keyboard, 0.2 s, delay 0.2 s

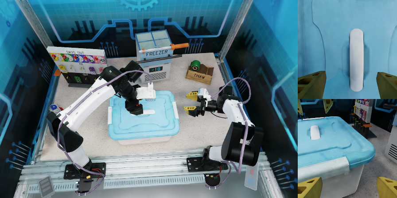R 188 746 447, -95 16 26, 27 -1 96, 59. L -37 704 409, 38 92 4, 7 1 -100, 59. Camera 945, 0 85 53, 100 0 0

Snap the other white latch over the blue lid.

L> a3 r4
